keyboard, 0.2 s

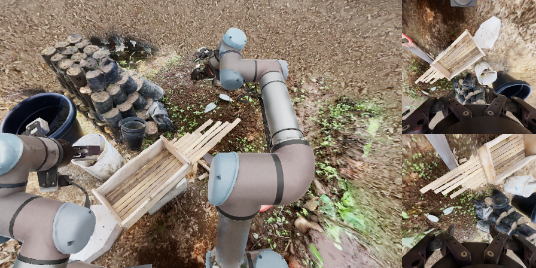R 10 691 752, -35 90 28, -93 -28 -25, 88. L -369 585 326, -4 86 50, -99 2 -11, 88. Camera 1112, 0 83 56, 100 0 0

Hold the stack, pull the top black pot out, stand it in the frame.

R> a45 f33 w14 k1 q1 j1
